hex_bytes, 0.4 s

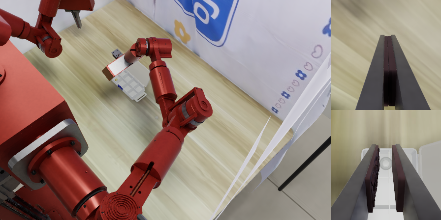R -179 963 753, -36 85 39, 72 0 69, 10. L -347 937 961, 2 100 1, 100 -2 -9, 0. Camera 1024, 0 86 51, 100 0 0

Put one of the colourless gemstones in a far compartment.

7ED8858527F97F97FFF2A800800800800800800FFF
